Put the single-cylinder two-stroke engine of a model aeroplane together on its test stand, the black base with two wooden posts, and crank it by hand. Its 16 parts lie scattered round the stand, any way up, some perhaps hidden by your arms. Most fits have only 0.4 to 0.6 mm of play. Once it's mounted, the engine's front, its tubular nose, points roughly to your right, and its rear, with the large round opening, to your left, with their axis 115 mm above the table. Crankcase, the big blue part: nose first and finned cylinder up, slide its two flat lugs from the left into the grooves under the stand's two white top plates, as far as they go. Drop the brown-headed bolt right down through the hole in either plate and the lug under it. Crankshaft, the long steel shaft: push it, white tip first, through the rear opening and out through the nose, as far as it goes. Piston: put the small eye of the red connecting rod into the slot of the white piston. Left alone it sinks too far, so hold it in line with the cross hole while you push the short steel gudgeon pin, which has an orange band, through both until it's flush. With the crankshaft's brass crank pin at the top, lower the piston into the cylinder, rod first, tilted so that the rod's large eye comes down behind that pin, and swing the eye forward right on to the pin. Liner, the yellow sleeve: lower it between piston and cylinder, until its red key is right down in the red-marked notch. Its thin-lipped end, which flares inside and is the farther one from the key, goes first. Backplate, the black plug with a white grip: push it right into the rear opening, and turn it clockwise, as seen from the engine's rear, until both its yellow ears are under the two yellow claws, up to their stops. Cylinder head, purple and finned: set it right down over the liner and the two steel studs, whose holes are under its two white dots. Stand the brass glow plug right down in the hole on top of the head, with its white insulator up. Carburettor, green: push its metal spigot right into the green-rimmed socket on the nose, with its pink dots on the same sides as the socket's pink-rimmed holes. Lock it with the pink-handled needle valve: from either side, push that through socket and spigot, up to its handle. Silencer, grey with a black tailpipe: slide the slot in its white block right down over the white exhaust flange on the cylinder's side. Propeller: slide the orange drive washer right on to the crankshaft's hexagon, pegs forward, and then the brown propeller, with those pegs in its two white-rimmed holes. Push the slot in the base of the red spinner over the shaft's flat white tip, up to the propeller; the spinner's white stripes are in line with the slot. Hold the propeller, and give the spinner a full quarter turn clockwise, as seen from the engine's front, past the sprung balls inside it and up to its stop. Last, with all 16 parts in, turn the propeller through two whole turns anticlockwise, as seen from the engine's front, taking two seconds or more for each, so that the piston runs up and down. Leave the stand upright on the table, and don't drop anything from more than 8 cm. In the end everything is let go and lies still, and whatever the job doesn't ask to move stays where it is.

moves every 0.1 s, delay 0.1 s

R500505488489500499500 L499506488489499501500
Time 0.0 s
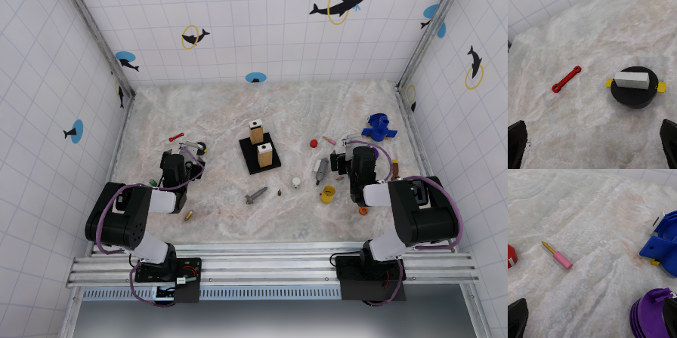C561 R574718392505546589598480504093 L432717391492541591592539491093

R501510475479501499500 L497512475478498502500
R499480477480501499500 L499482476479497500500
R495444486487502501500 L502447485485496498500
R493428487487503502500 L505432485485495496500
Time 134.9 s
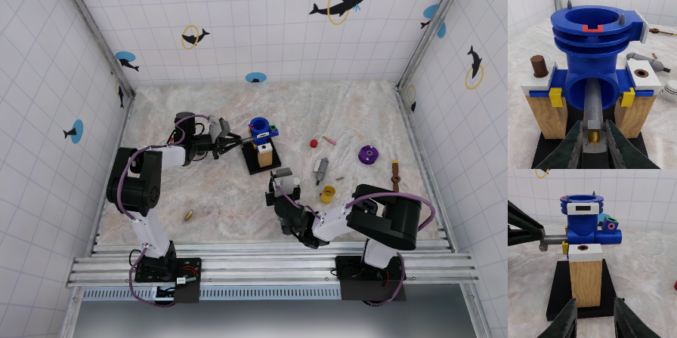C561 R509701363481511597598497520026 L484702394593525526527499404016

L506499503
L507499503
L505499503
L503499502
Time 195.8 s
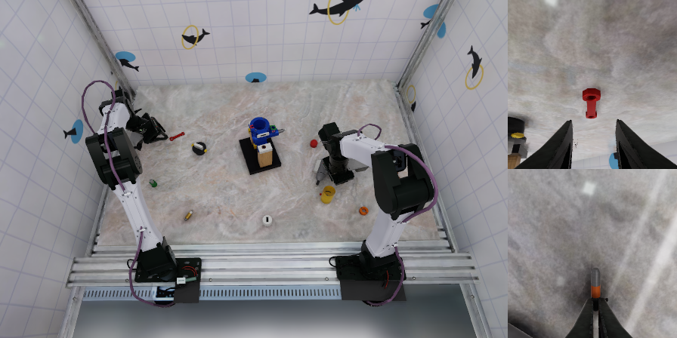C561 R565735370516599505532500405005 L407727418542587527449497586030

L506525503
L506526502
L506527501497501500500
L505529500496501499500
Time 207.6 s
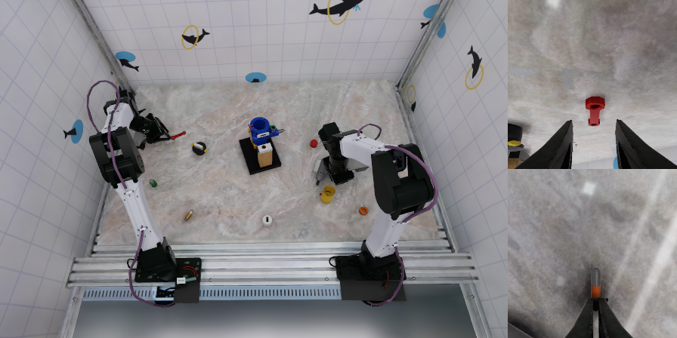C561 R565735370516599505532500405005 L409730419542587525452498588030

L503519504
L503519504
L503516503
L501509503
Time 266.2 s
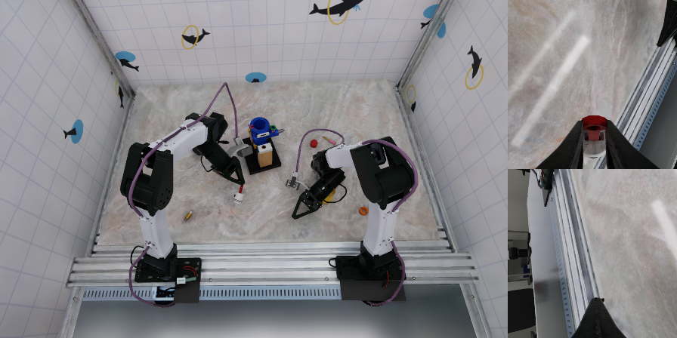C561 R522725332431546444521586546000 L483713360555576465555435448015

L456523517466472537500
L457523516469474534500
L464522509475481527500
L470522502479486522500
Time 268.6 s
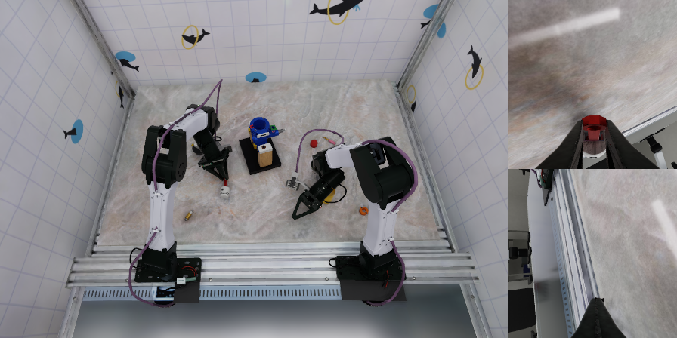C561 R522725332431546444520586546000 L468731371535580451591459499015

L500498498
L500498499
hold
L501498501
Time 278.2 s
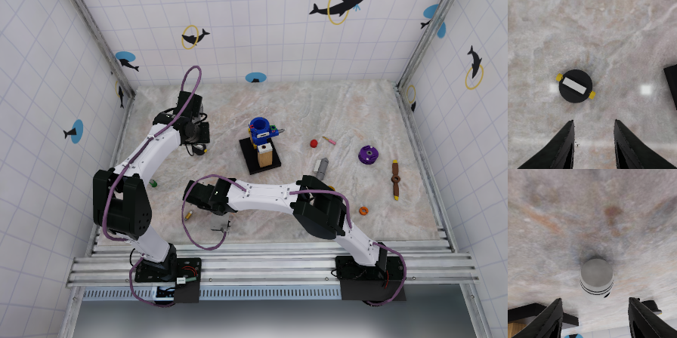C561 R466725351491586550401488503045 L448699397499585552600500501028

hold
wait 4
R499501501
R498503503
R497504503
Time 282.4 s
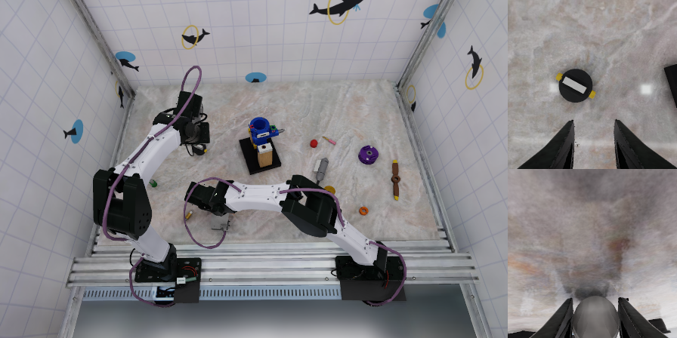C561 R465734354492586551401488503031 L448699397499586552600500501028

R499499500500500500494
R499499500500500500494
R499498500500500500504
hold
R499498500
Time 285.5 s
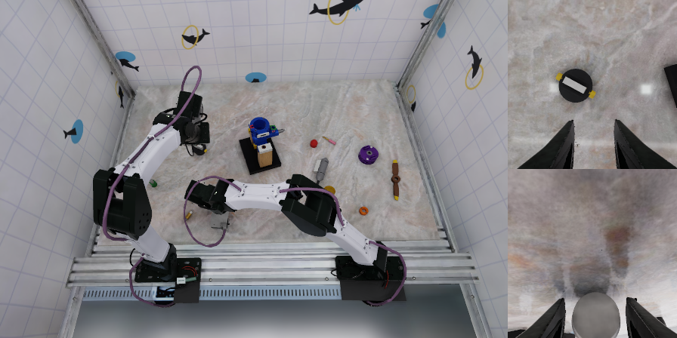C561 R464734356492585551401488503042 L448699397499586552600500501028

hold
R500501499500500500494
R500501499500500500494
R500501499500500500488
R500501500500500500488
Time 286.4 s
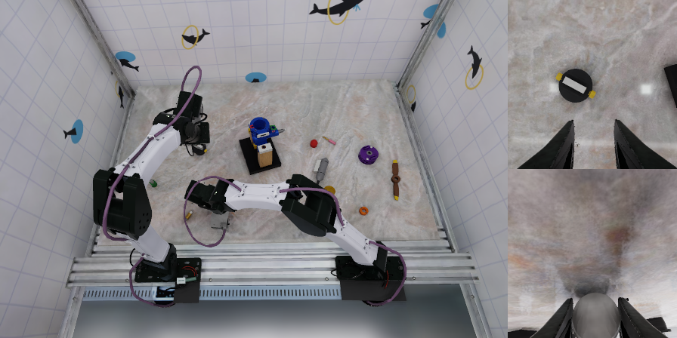C561 R464734356492585551401488503031 L448699397499586552600500501028

R501501499500500499494
R501501499500500500504
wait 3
R505490498499500497500 L511496516507498489500
R510478496498500495500 L523492532514495478500
R504461498498502501500 L533495541518493466506
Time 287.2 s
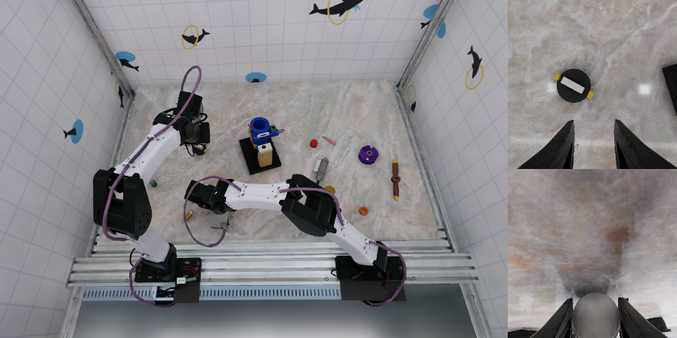C561 R465734356492586551401489503031 L449700398502585552600496502028

R495445502498503508500 L538497546520493458506
R502437502496508517500 L539497542519494452507
R513433502493513523500 L538491540519495448505
R538431497488519529500 L535481532518498445508
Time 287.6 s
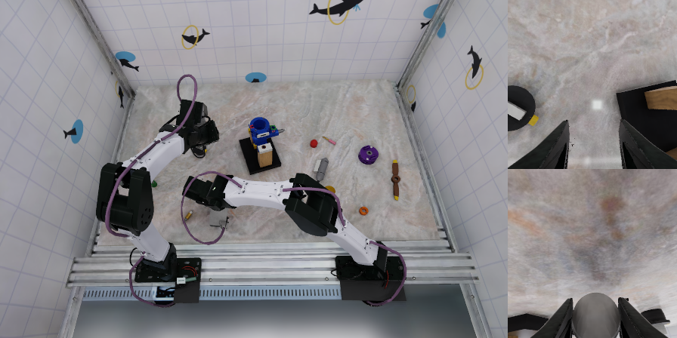C561 R466728355492587549401488507031 L459706405526575561592462508036

R553432493485523533500 L535472524518502444505
R561444484481526535500 L532463509517508444508
R557453479480527537500 L530457496517513444506
R543460481477528540500 L524458475513518448509
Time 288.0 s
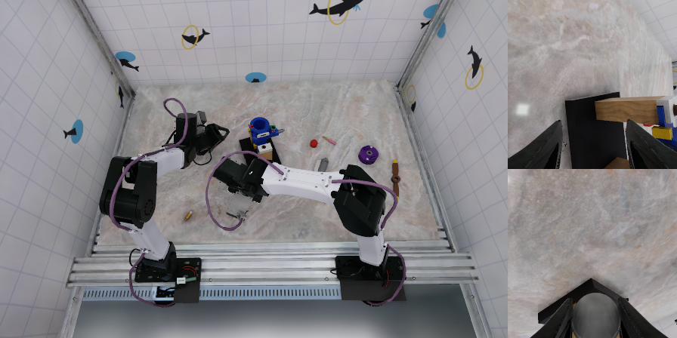C561 R488714353485591539410471533031 L468710407556550566561421508046

R532463487476529541500 L519460459510522452506
R515459499475530544500 L513465447507523461508
R506455506474529545500 L508471443504523468506
R499446511473527546500 L504475452504519477505
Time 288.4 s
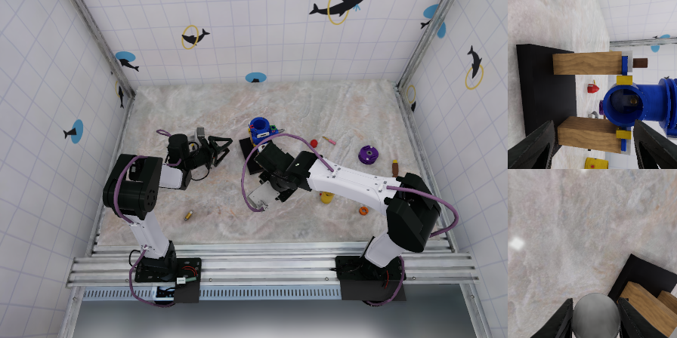C561 R504707352468591526438459567031 L473710393581522555522403506056

R497440513473526547500 L501479463504515484500
R497431515474524548500 L500479479506510490500
R499423517475522549500 L499480490508506494500
R496416525478520548500 L498483497508503497500
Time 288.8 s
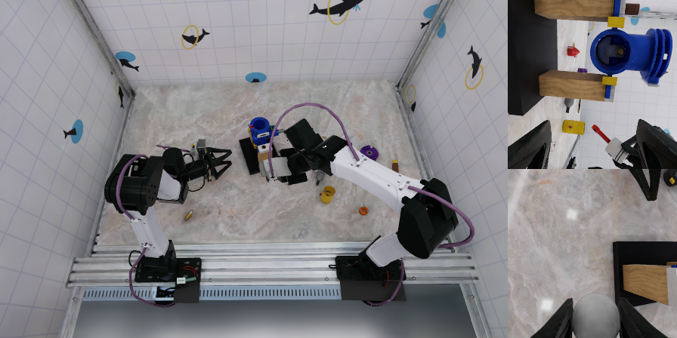C561 R509698360444581518481466592031 L474708382590510543507401509059

R491410533481517547500 L496487499508501498500
R477409544485512543500 L496490500507500499500
R468417552487508540500 L496490501507500499500
R463433559487504534500 L496492501506500500500
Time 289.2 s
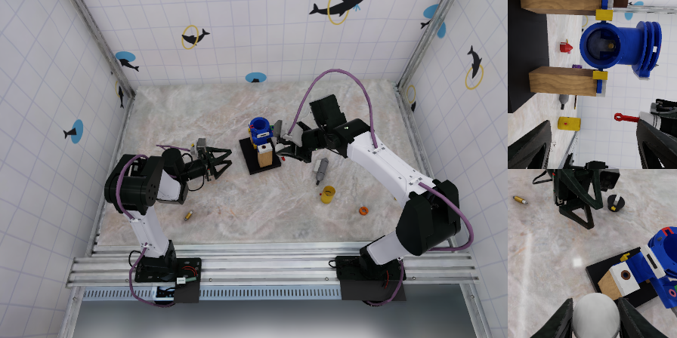C561 R509680373423561520514486598031 L474706381591507542505400506059

R465442561487502531500 L498494501504500500500
R471445557492500527500 L499497500
R477446549497499525500 L500498500
R485458530501497520500
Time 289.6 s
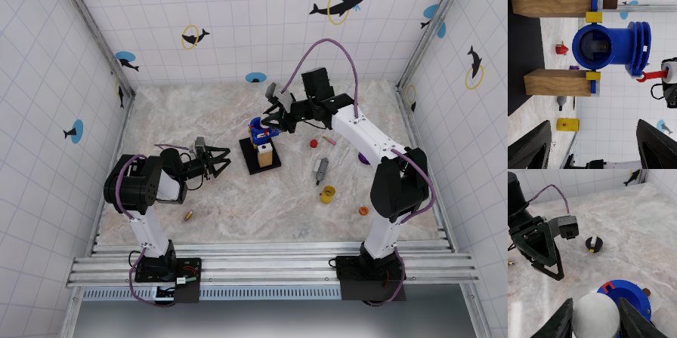C561 R499674395413546518524506597031 L473705381591505542505400503059

R489469517503496516500
R493482504503496511500
R496490500503496509500
R498489497504496507500
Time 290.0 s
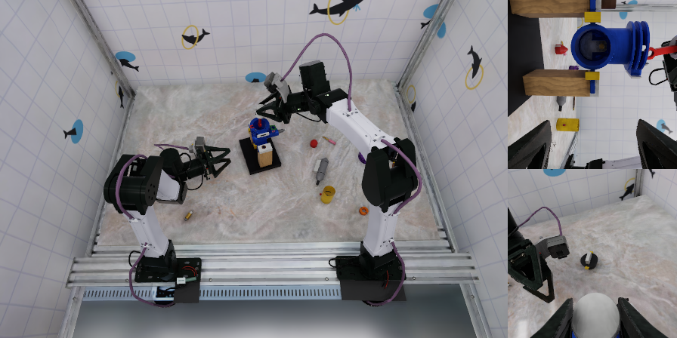C561 R497673401410540518525512596031 L473704381591505542505400502059

R498488497504496507500
R498481498505496507500
R498479498505496507500
R498480497505496507500
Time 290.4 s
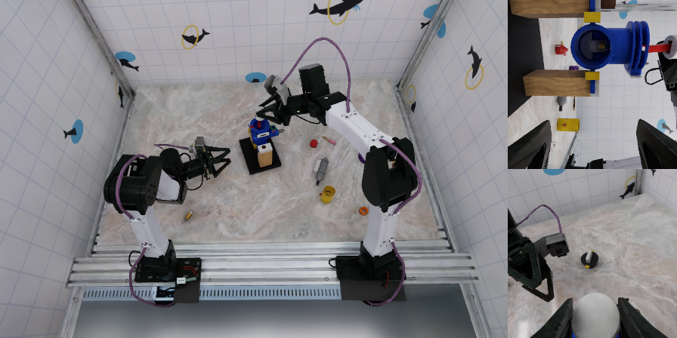C561 R496675401410539518525513596031 L473704381591505542505400502059

R498480497505496506500
R499482498504497505500
R500485498503498504500
R500488498503499503500
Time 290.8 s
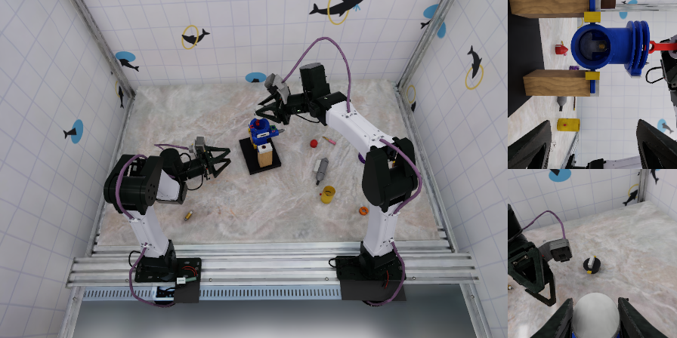C561 R496673401408535516522513597031 L473704381591505542505400502059

R500490498502499502500
R500493498
R501494498
R501495499
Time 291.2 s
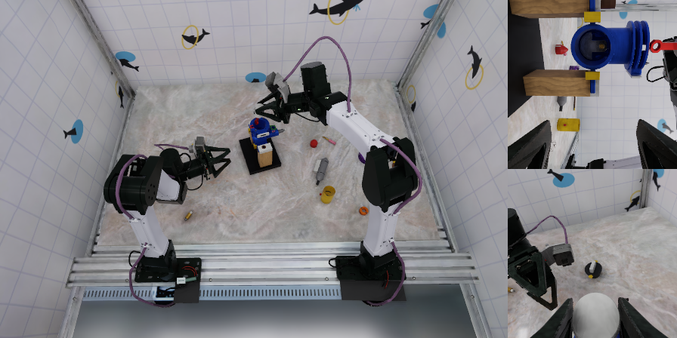C561 R496672401407533515520512597031 L473704381591505542505400502059

R501495499
R501495499
R501495499
R501495499
R501496499
R501497499
hold
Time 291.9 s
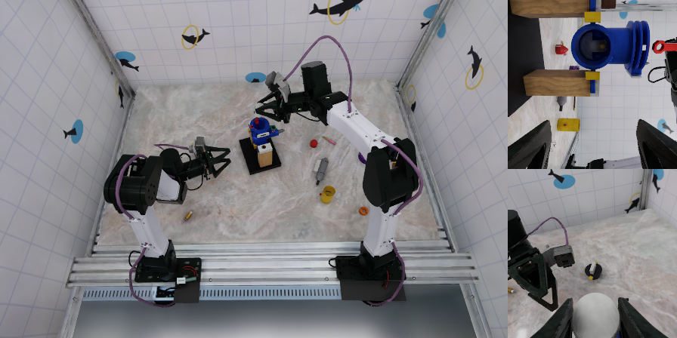C561 R496670400407533516520511597031 L473704381591505542505400502059

hold
hold
hold
hold
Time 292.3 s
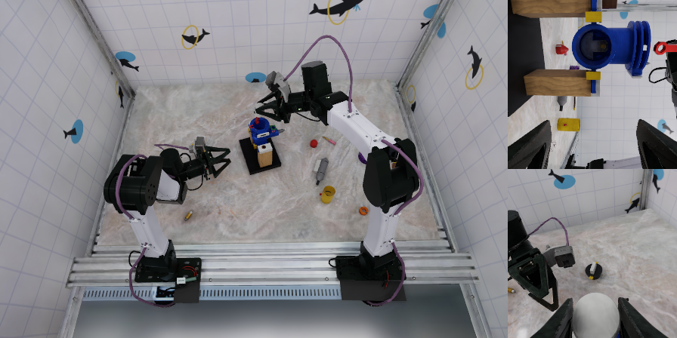C561 R496670400407533515520512597031 L473705381591506542505400502059

hold
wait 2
R500504505502504501500
R499508508503508503500
R500516508502511504500
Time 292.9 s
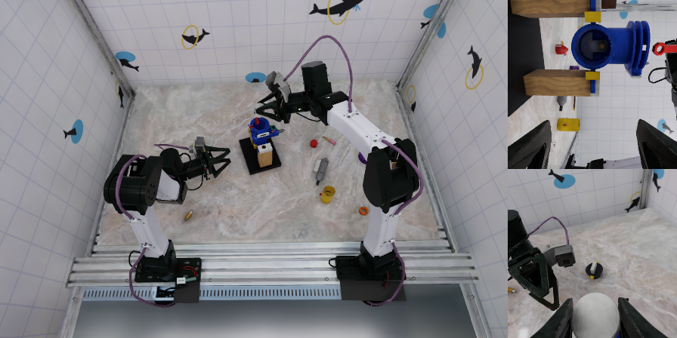C561 R496670400407533516521512597031 L473704381591505542505400502059

R499522507501512504500
R498517507501509503500
R496513506501507503500
R496509504502506502500
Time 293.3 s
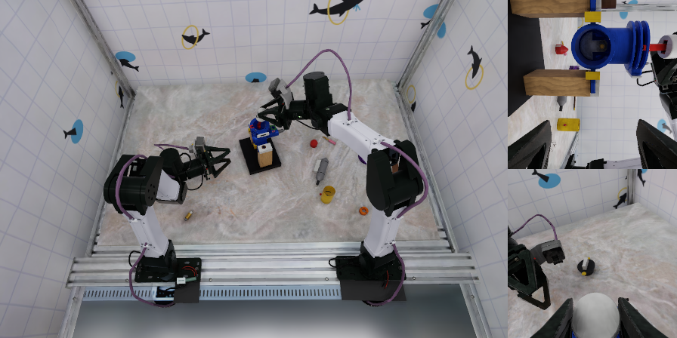C561 R498676402408532524530514594031 L473704381591505542505400502059

R496512501501505501500
R496513499500504501500
R496512498500503501500
R495512497
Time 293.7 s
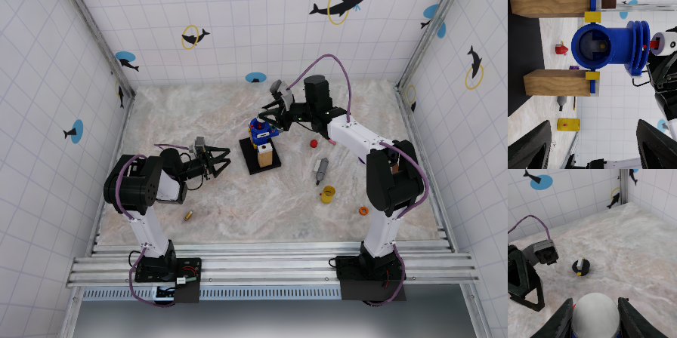C561 R498679402409531528534516593031 L473704381591505542505400502059

R495512497500503501500
R494509497
R494506497
R494503498
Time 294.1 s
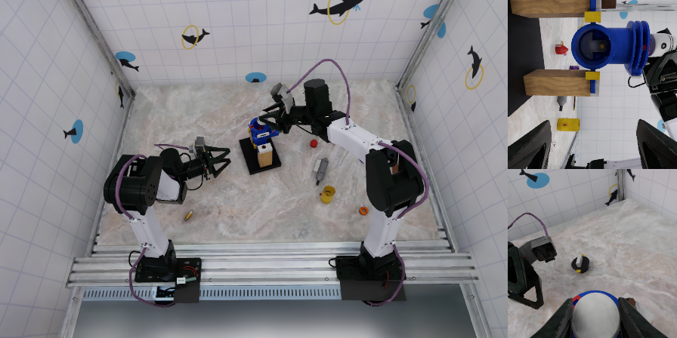C561 R499682402409531529535518592031 L473704381591505542505400502059

R495503498
R495504498
R495505498
R495504498
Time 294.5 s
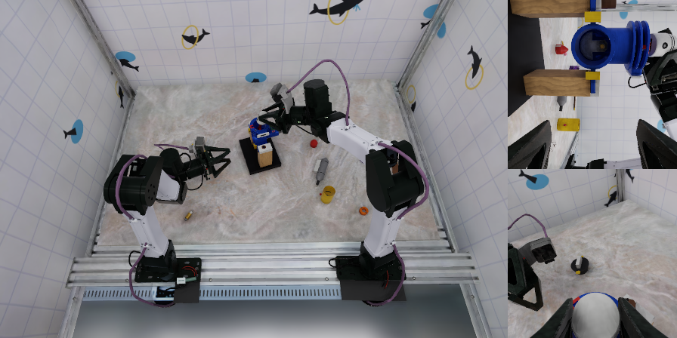C561 R498682402410531529536517592031 L473704381591505542505400502059

R497502499
hold
hold
hold
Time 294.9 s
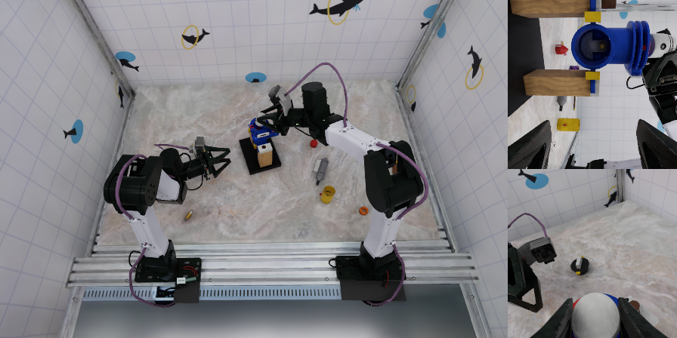C561 R497682402410530530536516592031 L473704381591505542505400502059

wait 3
R500503499500499499500
R500505498
R500507498
R499509498
R499509499500499498500
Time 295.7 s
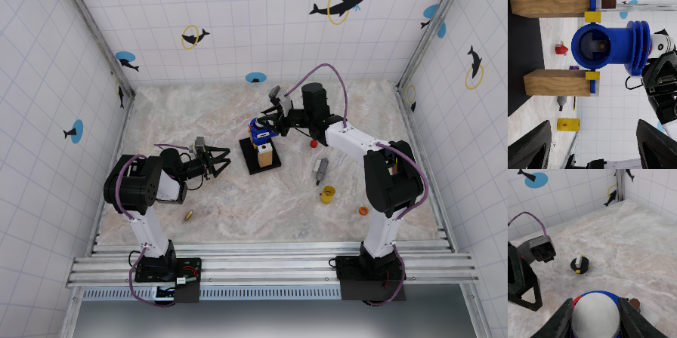C561 R497683401410531530536517592031 L473704381591505542505400502059

R499509500
R499509500
R499512499501499496500
R499514499501499494500
R498513499502499491500
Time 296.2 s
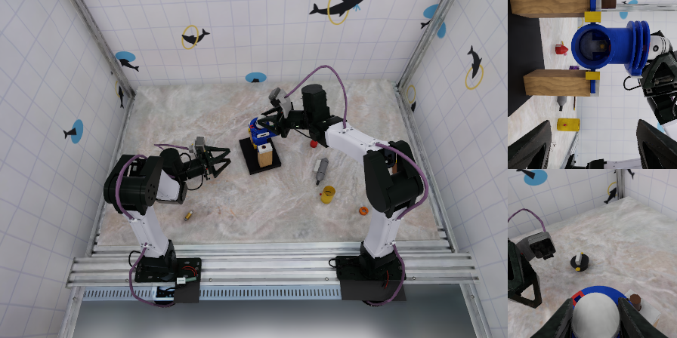C561 R497685401410532530536516592031 L473704381591505542505400502059

R497513499501500489500
R497512500501500489500
R497507501502499490500
R498505502503499491500
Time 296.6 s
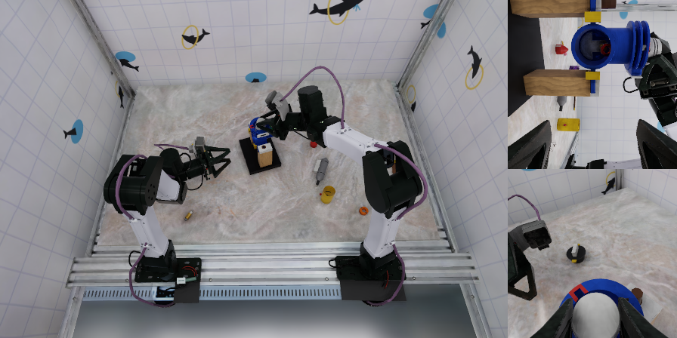C561 R497687400413538531538511592031 L473704381591505542505400502059

R497503503503499492500
R497503502502499494500
R498503502501499495500
R499503502500499496500
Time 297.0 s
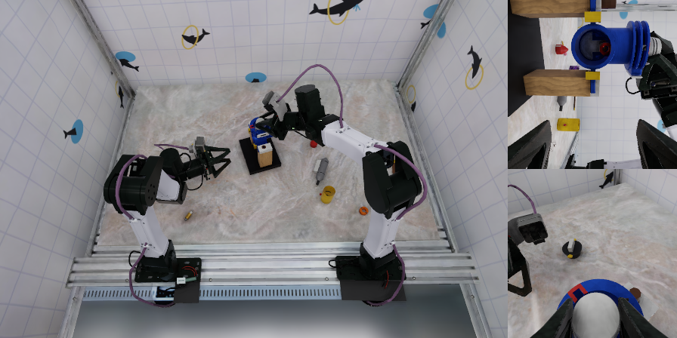C561 R496688400415541532538507592031 L473704381591505542505400502059

R499502502
R498501502
R498502502
R499506501
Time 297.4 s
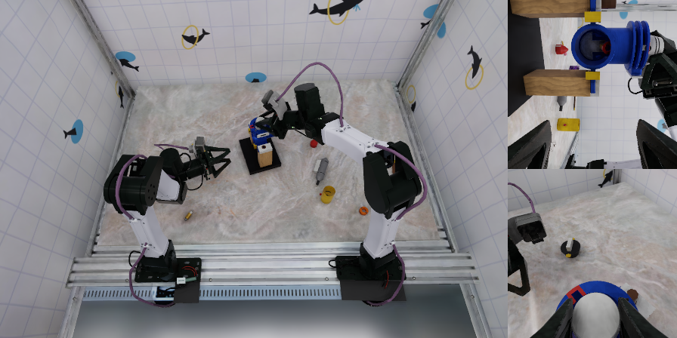C561 R496687401415542532538505593031 L473704381591505542505400502059

R499508500
R500509500
R499508501
R499507501
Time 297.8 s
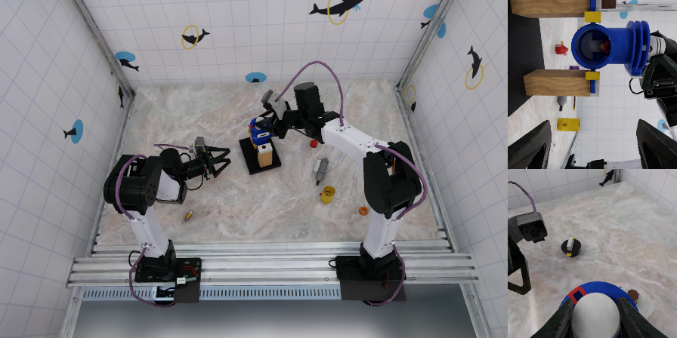C561 R496687400416543532537504593031 L473704381591505542505400502059

R499506501
R500502501
hold
hold
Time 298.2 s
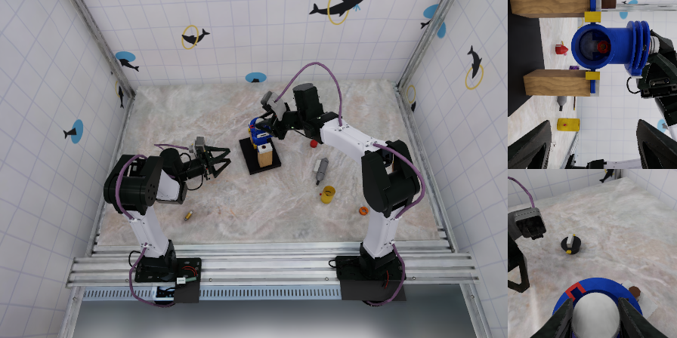C561 R496688401416544531537505593031 L473704381591505542505400502059

hold
R501501500500500498500
R501504499500501496500
R501504499500501495500
R501505499500501494500
R501504499500500493500
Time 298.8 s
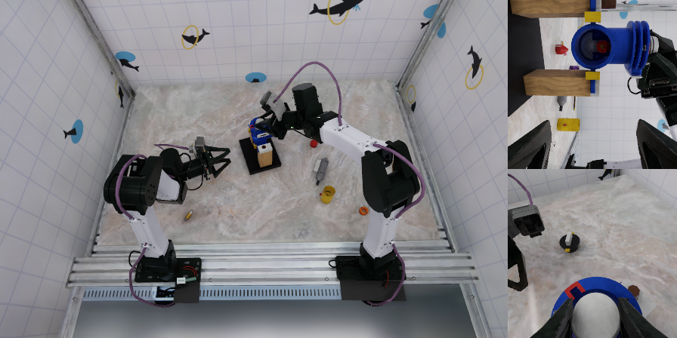C561 R496689401417546532538504593031 L473704381591505542505400502059

R502504499501500493500
R502504499501500493500
R502503499501500493500
R501503499501500493500
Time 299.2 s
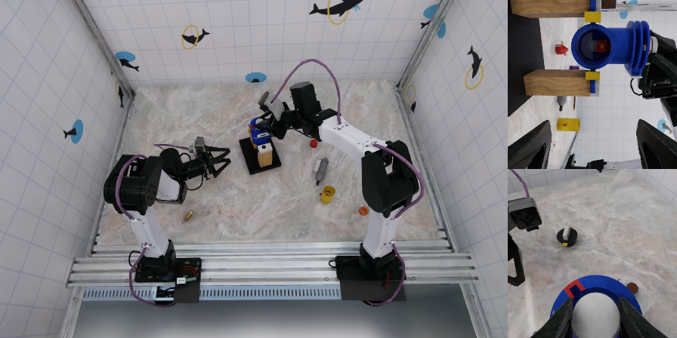C561 R496689401420550532538501593031 L473704381591505542505400502059

R501503499501500493500
R501502500502500494500
R500501500502500494500
R501501500502500496500
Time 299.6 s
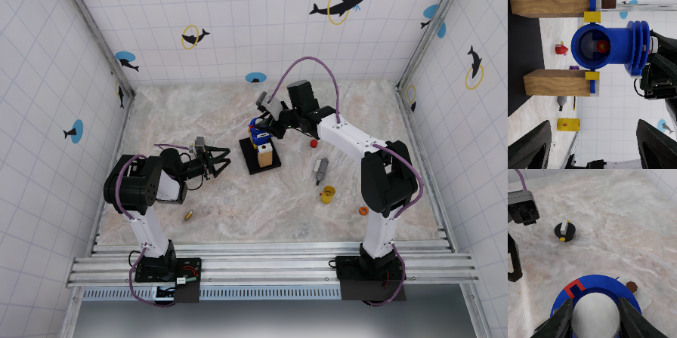C561 R495689400423554533537498593031 L473704381591505542505400502059

R502501501501501497500
R502501501
R502501501
R502501501
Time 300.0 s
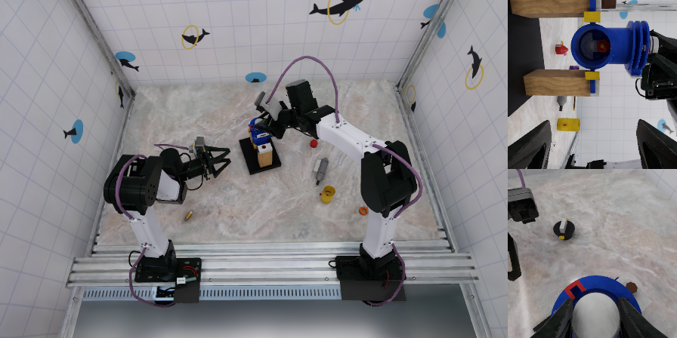C561 R495689400423555533537496593031 L473704381591505542505400502059

R502501501
R502501500
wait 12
R501500500
R501499499
R501498499
R501497499
R501496499
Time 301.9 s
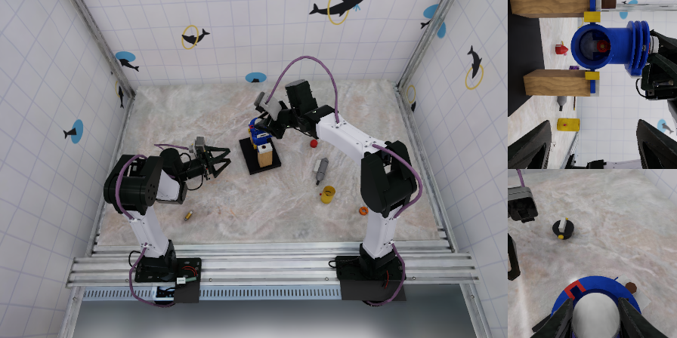C561 R495689400424556533537495593031 L473704381591505542505400502059

R501495499
R500494499
R500493499
R500493499
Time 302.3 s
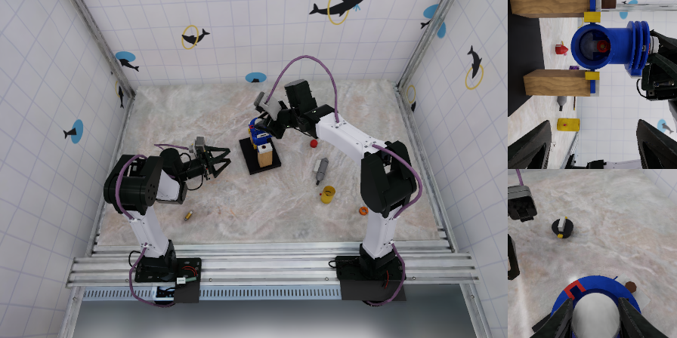C561 R495689400425557534538495592031 L473704381591505542505400502059

R500500500500500500500
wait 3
R500499500
R500498500
R500497500
R500496500
R500495500
R500494500
R500493500
R500492500
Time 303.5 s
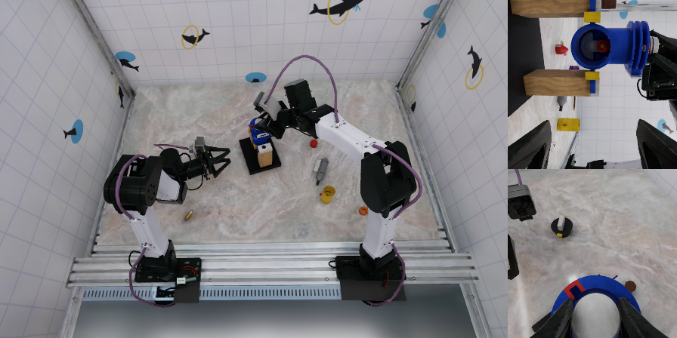C561 R495689400425557534538495592031 L473704381591505542505400502059

R500492500
R500492500
R500492500
R500492500
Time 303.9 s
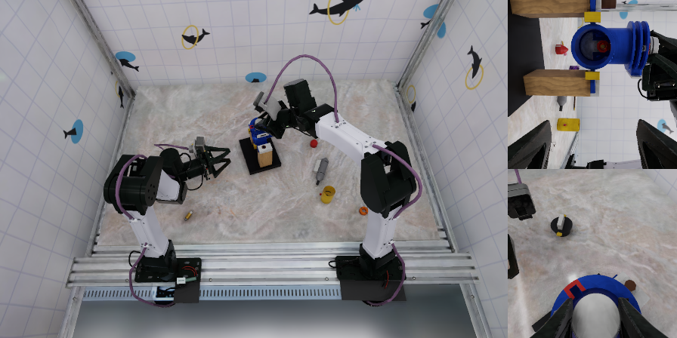C561 R495689400426558534538495592031 L473704381591505542505400502059

R499492500
R500500500500500500500
hold
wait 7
R500499499500500500514
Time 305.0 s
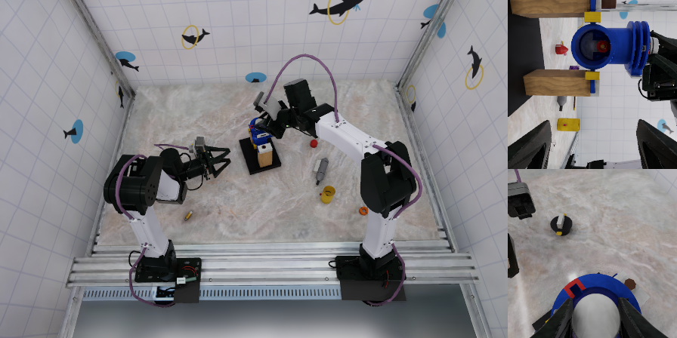C561 R495689400426558534538495592031 L473704381591505542505400502059

R500500500500500500509
R499500499499499501505
R499502498
R499501499
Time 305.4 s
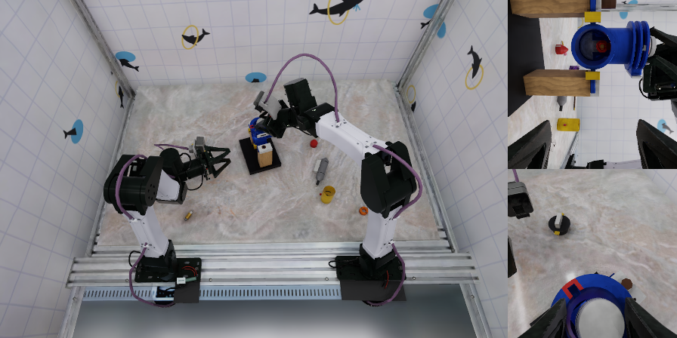C561 R496688401427559535539494592041 L473704381591505542505400502060

R499501499
R499501499
R499501499
R499501499
R499501499
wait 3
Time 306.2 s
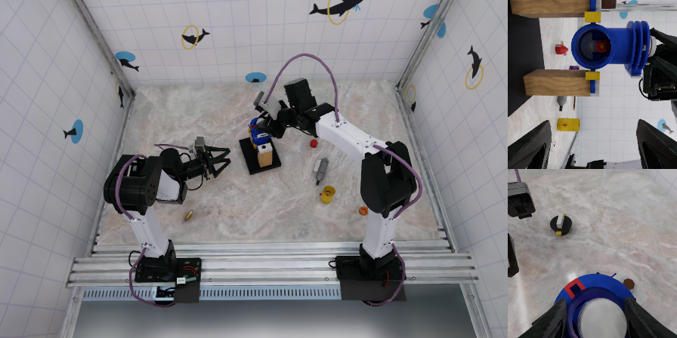C561 R496688400426559534538494592040 L473704381591505542505400502060

R508496493498500499500
R516491486495500497500
R525489479491502493500
R533487473489504490500
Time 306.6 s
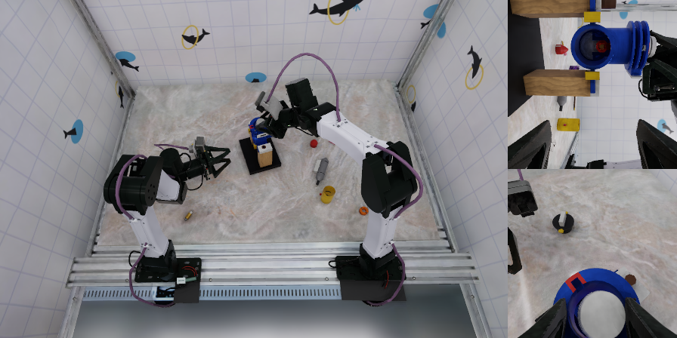C561 R498689399427560532538498592040 L473704381591505542505400502060

R537487470488507487500
R539487469488510484500
R542500470487513480500
R545514470485515477500
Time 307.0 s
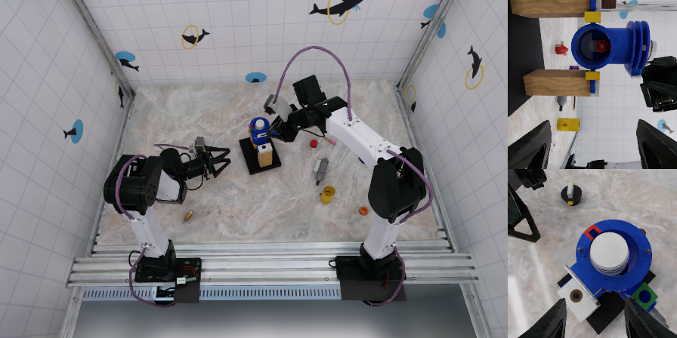C561 R506688391435572525543507590040 L473704381591505542505400502060

R551534466481516472500
R555548462478516469500
R561554454477515466506
R566557448475514463506
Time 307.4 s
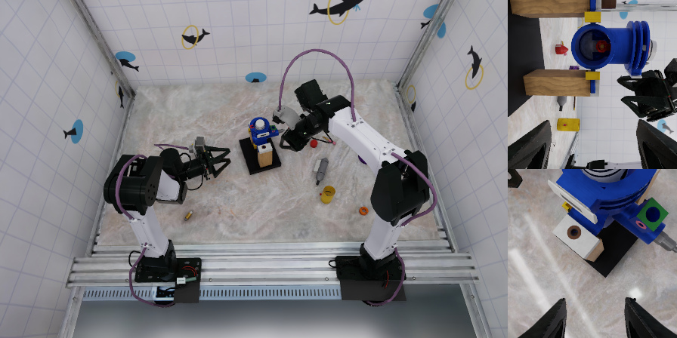C561 R518697383457588517555511583041 L473704381591505542505400502060

R568550444476512462507
R569542443477510461500
R566534444479508463505
R563527446480506465500
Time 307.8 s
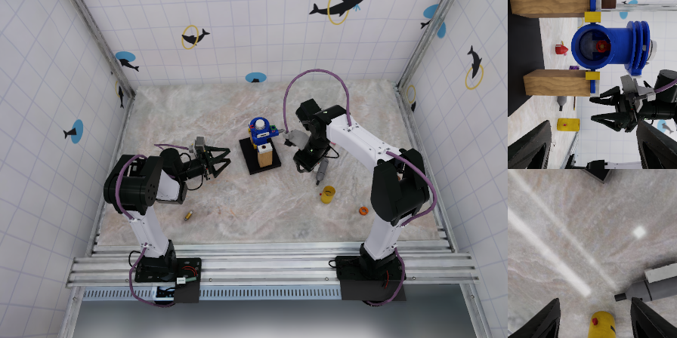C561 R535712369486599499567510574049 L473704381591505542505400502060

R552518455484503471500
R542512463487501475500
R531506474491500482500
R523503481493500486500
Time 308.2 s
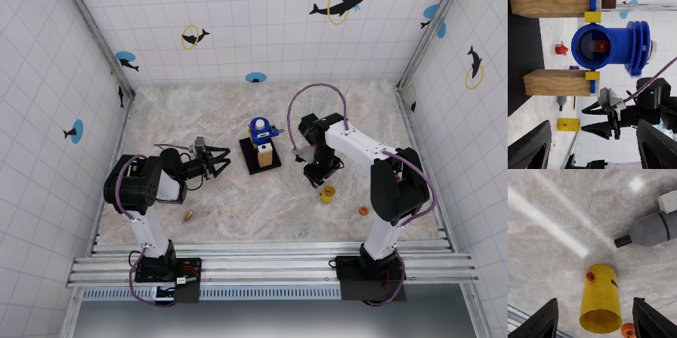C561 R546717359507599486572505570052 L473704381591505542505400502060

R518502484494499489500
R516502485495499490500
R515502485495499490500
R515502486495499490500
